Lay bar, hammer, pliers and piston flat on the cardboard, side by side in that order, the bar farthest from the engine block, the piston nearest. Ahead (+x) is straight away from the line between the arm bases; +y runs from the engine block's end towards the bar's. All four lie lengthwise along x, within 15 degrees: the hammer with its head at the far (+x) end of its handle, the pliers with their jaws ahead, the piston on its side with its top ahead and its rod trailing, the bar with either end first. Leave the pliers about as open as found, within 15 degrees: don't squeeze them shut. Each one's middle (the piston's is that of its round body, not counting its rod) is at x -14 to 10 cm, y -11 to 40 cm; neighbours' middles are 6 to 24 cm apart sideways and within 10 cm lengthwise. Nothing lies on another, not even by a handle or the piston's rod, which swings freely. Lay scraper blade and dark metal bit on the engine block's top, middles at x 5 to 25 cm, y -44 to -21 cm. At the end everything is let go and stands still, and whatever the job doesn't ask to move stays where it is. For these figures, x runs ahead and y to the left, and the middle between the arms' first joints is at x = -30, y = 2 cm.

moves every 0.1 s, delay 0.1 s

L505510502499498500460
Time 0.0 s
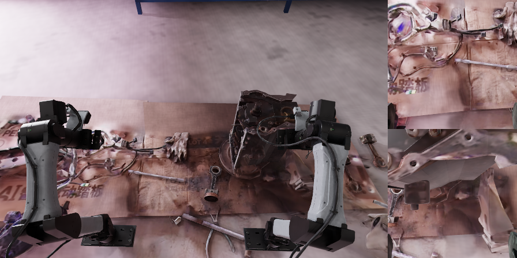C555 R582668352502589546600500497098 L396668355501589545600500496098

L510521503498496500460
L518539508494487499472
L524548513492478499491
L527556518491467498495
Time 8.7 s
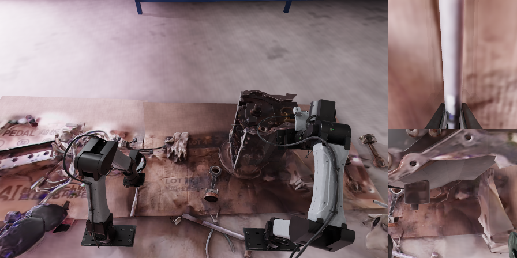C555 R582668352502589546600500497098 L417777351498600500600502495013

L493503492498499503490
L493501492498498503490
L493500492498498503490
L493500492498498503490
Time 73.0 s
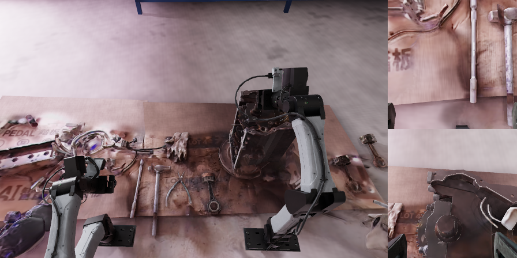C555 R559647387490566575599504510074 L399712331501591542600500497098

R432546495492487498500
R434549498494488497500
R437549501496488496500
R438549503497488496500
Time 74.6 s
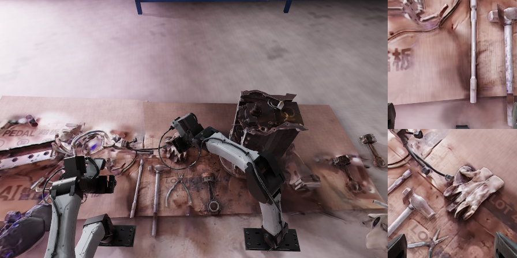C555 R474710380454577545571501570074 L399712331501591542600500497098

R443575488502482501500
R445576487502482502500
R446575487503483502500
R445570488504483503500
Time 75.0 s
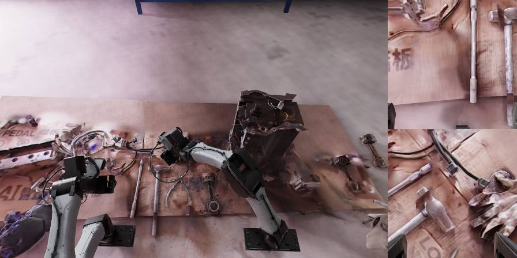C555 R457732376447576537558502581074 L399712331501591542600500497098

R449560490505485504500
R454554491504486504500
R467545493503490503500
R477539496502493502500
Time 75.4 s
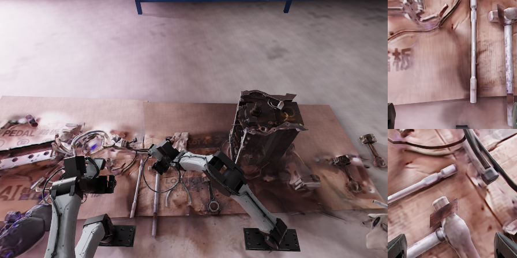C555 R442750373439573531546501589074 L399712331501591542600500497098

R489529496501495500500
R494521496500497499500
R498517494500497498500
R499517494
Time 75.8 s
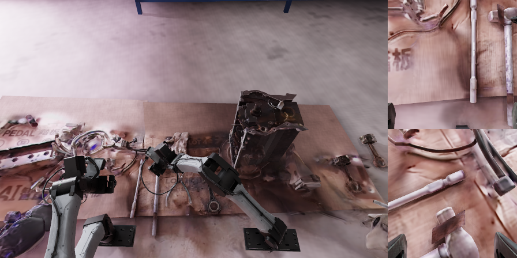C555 R438754374436571531543500590074 L399712331501591542600500497098

R501519493499498498500
R501520492498498497500
R501519492498498497500
R502515494498499498500
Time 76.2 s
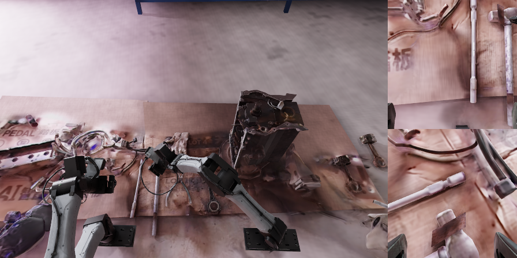C555 R437756374436571530542500591074 L399712331501591542600500497098

R501508496
R501501499
hold
hold
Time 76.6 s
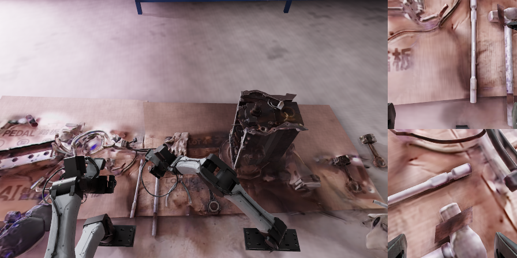C555 R437759372437572529541500591074 L399712331501591542600500497098

R497508503
R493517506
R490525509500501500500
R490530508
R493525505
R495518504
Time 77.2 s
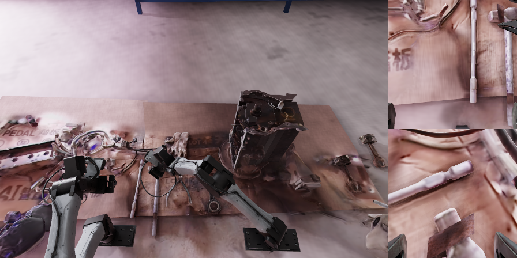C555 R435767374437572529541500591074 L399712331501591542600500497098

R496510503
R495505503
R496504503
R497505502
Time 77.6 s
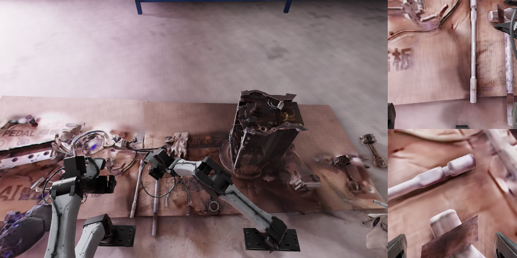C555 R433770375437572529541500591074 L399712331501591542600500497098

R499505501
R500505501
R500503501
R499502501
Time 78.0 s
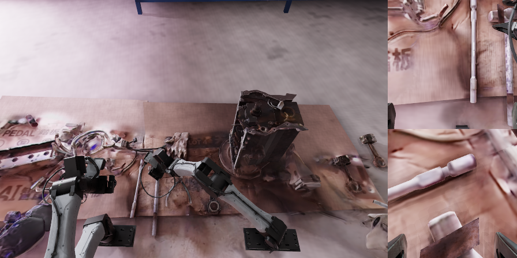C555 R433771375437572529541500591074 L399712331501591542600500497098

hold
hold
R500502501
R501502500
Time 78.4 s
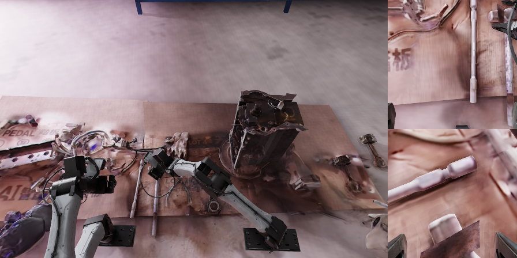C555 R433771375436571529541500591074 L399712331501591542600500497098

R502502500
R502501501
hold
hold
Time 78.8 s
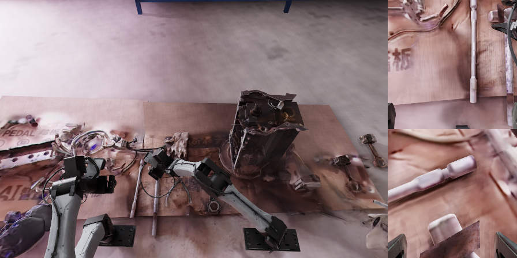C555 R433772375436571529542500591074 L399712331501591542600500497098

hold
R501500500500501499464
R501501500500501500464
R500500500500501500480
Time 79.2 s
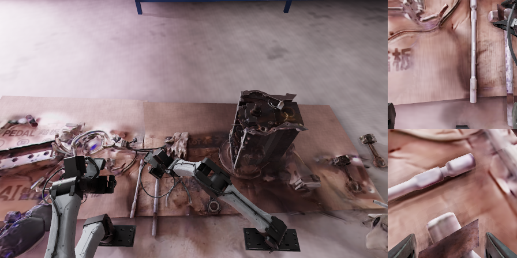C555 R433772376437572530542499591051 L399712331501591542600500497098

R499500497499500500494
R499501497499500500495
R499501497498500500495
R499501497498500500505
R499501497
R499500497
R499501497
R499500498
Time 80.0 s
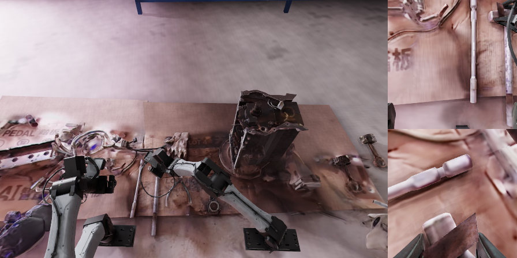C555 R433772376438572530542499591044 L399712331501591542600500497098

R499501498
R499501498
R499501498
R499500498
